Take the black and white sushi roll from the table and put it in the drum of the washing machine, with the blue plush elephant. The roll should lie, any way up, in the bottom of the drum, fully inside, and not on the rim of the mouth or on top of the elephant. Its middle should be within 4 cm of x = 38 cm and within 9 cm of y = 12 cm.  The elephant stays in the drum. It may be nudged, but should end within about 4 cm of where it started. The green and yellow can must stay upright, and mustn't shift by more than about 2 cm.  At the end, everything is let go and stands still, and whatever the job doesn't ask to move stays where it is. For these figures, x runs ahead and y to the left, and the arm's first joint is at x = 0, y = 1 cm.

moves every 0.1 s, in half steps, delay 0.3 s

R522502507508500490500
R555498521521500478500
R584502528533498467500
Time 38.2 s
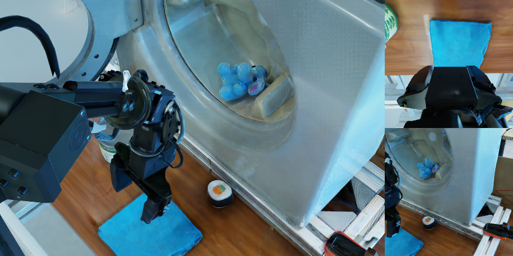C554 R484643326482597483433500574050

R606504533537500459500
R598508528532502465500
R585512525526502473500
R562516517514502484500
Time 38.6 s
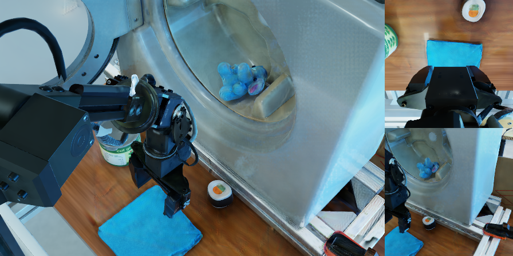C554 R496645331501600500431500572050

R547514513508504492500
R529506509505502495500
R521498509505502495500
R517492508505502495500
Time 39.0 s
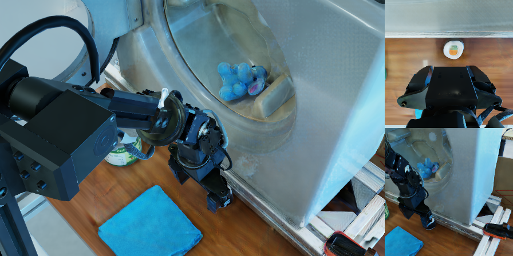C554 R506649333511599509431501572050

R515492509505502495500
R515492509505502497500
R515492509505500497500
R512494505
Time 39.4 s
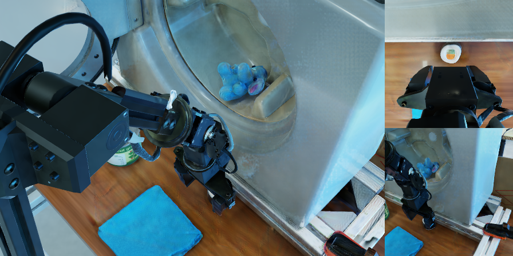C554 R507650333511599509431501572050

R507496502
hold
hold
hold
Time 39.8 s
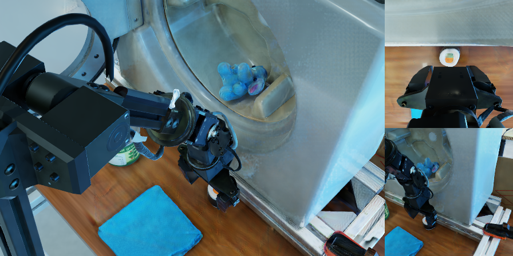C554 R508649334512599511431501572050

hold
R503516503
R508532506
R507540504
R505540503
R505530503
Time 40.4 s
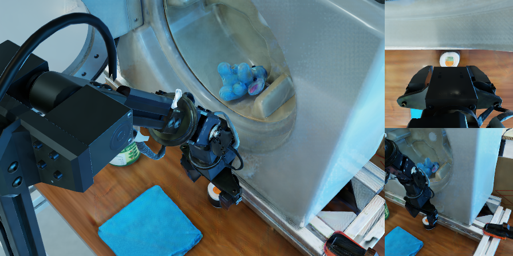C554 R509651335513598512431500572050

R502524501
R500514500
R500506500
hold
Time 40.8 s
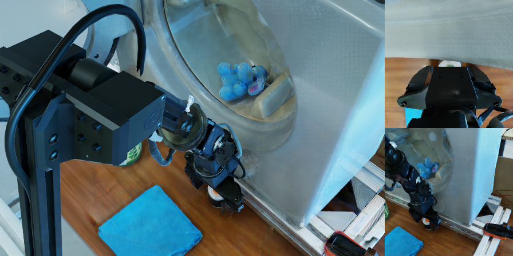C554 R510657336513598512431500573050

hold
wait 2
R499502498500500500460
R499500498500500500460
R500500500500500500464
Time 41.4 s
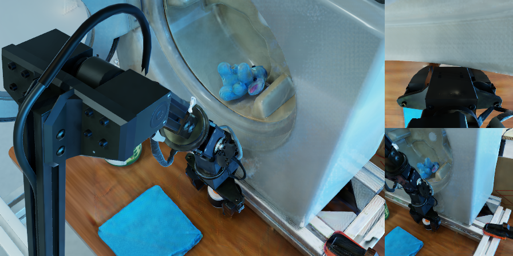C554 R510658336513599512431500573050

R499502498500500500469
R499500498500500500469
R499500498500500500469
hold
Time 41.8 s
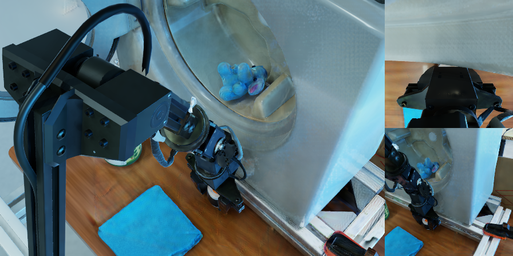C554 R511658336513598512431500573032

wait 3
R491468498503494497490
R484434496505488497490
R475396517517470487490
R466376536527454483490
R465386555530444480490
R466404567530442480490
